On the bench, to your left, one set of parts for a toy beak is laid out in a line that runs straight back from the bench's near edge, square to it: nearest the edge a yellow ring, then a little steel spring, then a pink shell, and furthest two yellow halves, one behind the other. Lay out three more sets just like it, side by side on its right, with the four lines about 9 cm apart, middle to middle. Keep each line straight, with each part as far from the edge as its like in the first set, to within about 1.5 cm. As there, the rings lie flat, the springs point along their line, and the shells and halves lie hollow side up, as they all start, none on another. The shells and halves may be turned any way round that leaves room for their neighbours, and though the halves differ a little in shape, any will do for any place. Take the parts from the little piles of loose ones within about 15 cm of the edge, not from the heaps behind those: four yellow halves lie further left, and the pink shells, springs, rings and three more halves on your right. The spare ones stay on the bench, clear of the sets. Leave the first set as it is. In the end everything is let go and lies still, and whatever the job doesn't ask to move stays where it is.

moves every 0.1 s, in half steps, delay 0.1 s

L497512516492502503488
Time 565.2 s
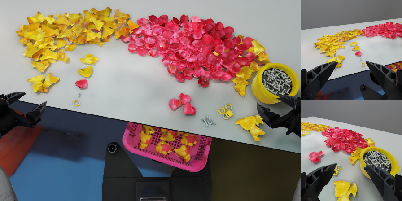C572 R599678307468557576593503537080e579662195 L398674308531558575591504460079e419664199

L494526532484504507489
L493540551469508514493e410456542
L492550561457510519500e386434565
L490556565450514525500
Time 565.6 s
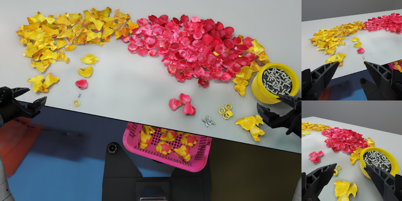C572 R599678307468557576593503537080e579662195 L396680316528572564590503457068e408658206

L488560567446514528500
L488556569446514528500
L484556569446514530500
L484552569450514529500e513422670
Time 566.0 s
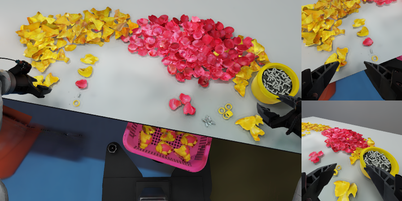C572 R599678307468557576593503537080e579662195 L394692328517594530585501447068e393642231

L482546571454512529500e549430673
L482536561465508524500e565446644
L489520549479504515500
L487510521491500509500
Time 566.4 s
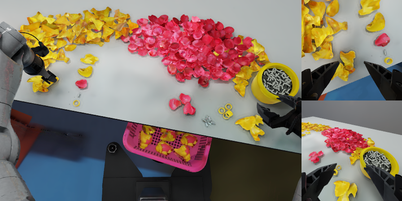C572 R599678307468557576593503537080e579662195 L391701340502600503580500441068e400631260

L496502506
L496500500
hold
hold
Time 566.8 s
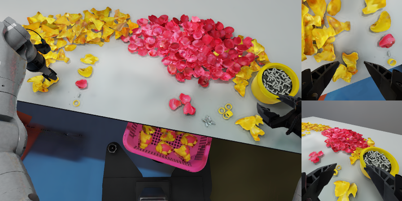C572 R599678307468557576593503537080e579662195 L391702342500600500581500441068e404629265

hold
hold
L498512500500506500500
L496522500500510500500
L500534498498514498500
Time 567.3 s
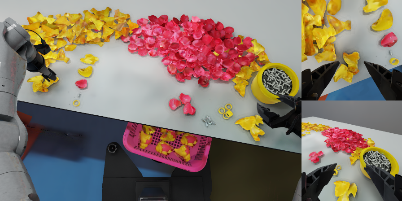C572 R599678307468557576593503537080e579662195 L390703342499600501579501439068e405629265

L502540498498516498500
L502536498500508498500
L502532498
L502526498
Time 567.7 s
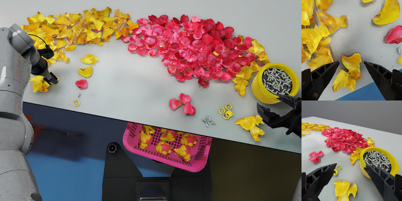C572 R599678307468557576593503537080e579662195 L389710342500600500574501432068e408631267

L504520500
L504510500500500500460
L504502502500500498460
L504500502500500498460e496492502
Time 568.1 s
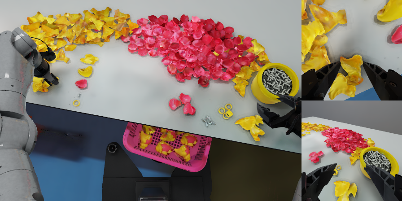C572 R599678307468557576593503537080e579662195 L390714342500600500574500433055e409631268

L502500500500500500460
L494500496498500502460
L506498502
L518496507
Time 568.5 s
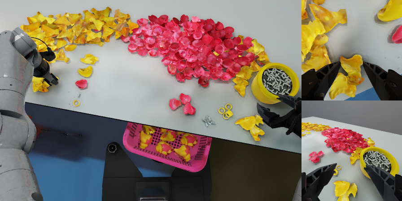C572 R599678307468557576593503537080e579662195 L389714342500600500574500433055e409630268

L516484507
L512472505
L502462502
L500458500
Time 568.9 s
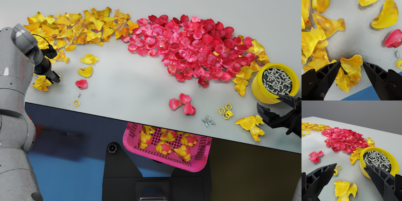C572 R599678307468557576593503537080e579662195 L392711343501600499574499433055e409630268

L500456502
L500456502
L500474500e480480493
L500492500e486486495
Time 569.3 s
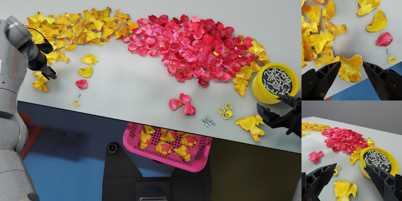C572 R599678307468557576593503537080e579662195 L393702343501600500574499433055e405627267

L496500496
hold
hold
hold
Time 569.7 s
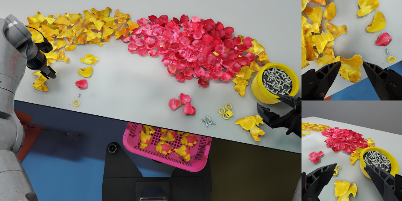C572 R599678307468557576593503537080e579662195 L392701343500600500574499433055e404626266

hold
hold
hold
L520500507502504500490
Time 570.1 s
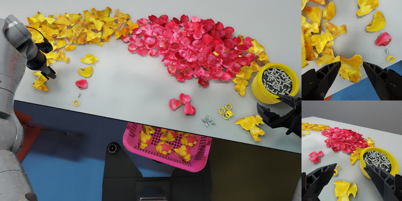C572 R599678307468557576593503537080e579662195 L392701343500600500574499433055e404626266

L543500515504508500490
L570504522506514500490
L586504527508518499490
L606504533510526497490
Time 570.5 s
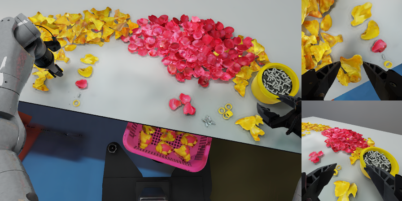C572 R599678307468557576593503537080e579662195 L401701347500600503570502428055e405627267

L619502539512530497490
L629502540514534495490
L631502542514536495490e533506522
L625504538512532495490e540504526
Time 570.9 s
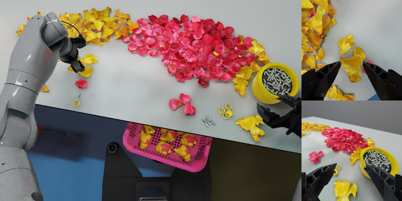C572 R599678307468557576593503537080e579662195 L425701355504599512553508416055e411630269

L615504537512530497490
L596514530508522495490
L578524523506516496490
L549538515502508498490
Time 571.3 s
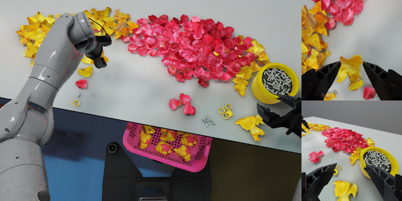C572 R599678307468557576593503537080e579662195 L447703362510598518536514408055e420631274

L531550508
L510548499
L504538496
L500520496500500500514
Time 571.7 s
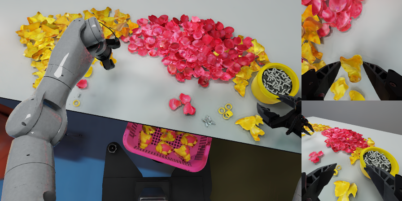C572 R599678307468557576593503537080e579662195 L452710364511598519534514407055e426633276

L504510498500500500508
L502502500500500500506
hold
hold
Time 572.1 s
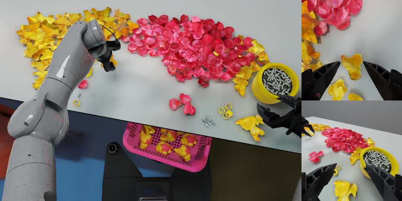C572 R599678307468557576593503537080e579662195 L452712364511598519534514407063e427634276

hold
L500486498
L500470496
L486452495500508502516
L475446492498516502516
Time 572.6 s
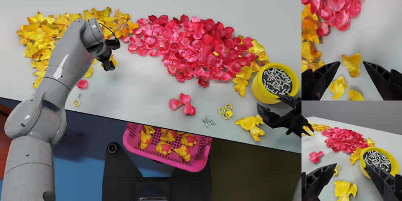C572 R599678307468557576593503537080e579662195 L452708363511598518533514407066e425633276

L447456487496532506510
L427468483497544508500
L409486480497550512500
L407496480495556514500
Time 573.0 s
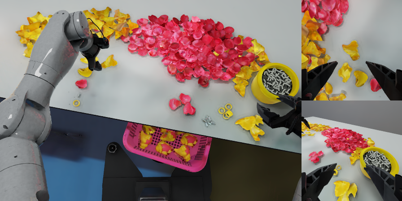C572 R599678307468557576593503537080e579662195 L441701360511598513508513401078e417628275

L409502480495558514500
L411502482497556514500
L413504482499556516500
L417504481501558516500
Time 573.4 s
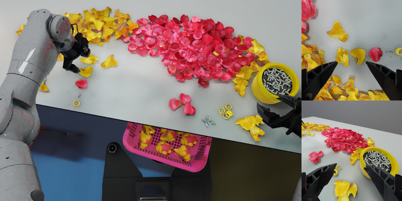C572 R599678307468557576593503537080e579662195 L424701357506600508464509407078e412624273

L419502481503558514500
L421502481503558514500
L419504481505558514500
L419504481507558512500
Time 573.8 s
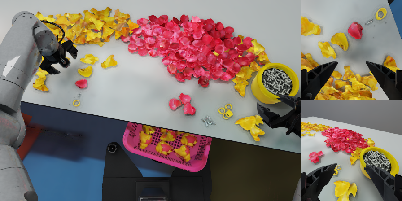C572 R599678307468557576593503537080e579662195 L407701353499600509427506432078e405622269

L412504478507558512500
L410506476507558512500
L414506473506552508500e461428482
L410504472505550510500e469438484
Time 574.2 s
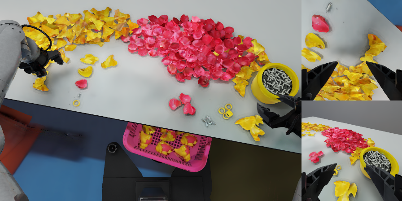C572 R599678307468557576593503537080e579662195 L391702351498598518406504466078e397617263

L412504472503540510500e479460485
L424504471500528506500
L457502483500510502500
L488500495
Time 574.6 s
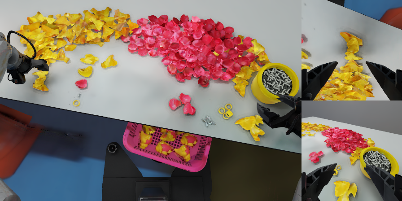C572 R599678307468557576593503537080e579662195 L378702347498598521401500490078e393610260

hold
hold
L496512498500510500500
L494524498500520500500
L494534496498526502500
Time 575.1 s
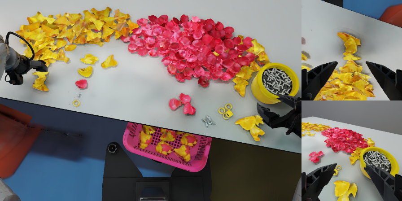C572 R599678307468557576593503537080e579662195 L377703347500598522400501495078e393610261

L494540498498532502500
L494540498498520502500
L492536499
L498528500
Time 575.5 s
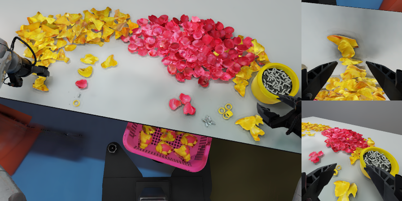C572 R599678307468557576593503537080e579662195 L376710348503598521401500512078e397613265

L500520500
L498510498498498500460
L500506498498498500460
L500504500500500500460
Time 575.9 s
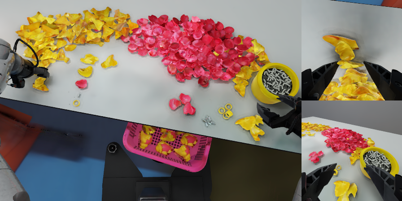C572 R599678307468557576593503537080e579662195 L376713348502598521401500511065e400615267

L500504498500500500460
L502502498500500500460
L502502496500500500460
L501498492
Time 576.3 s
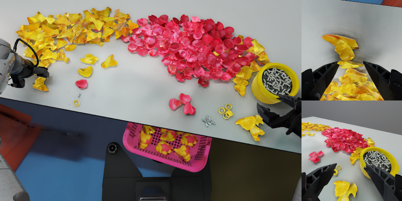C572 R599678307468557576593503537080e579662195 L376713348502598521401500511064e400615267

L501494488e490482495
L499482492e488476495
L494472496
L496464500
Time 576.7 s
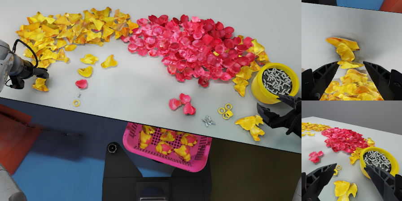C572 R599678307468557576593503537080e579662195 L377711347502598521401500511064e397612265

L500460502
L498456502
L500456502
L500472502
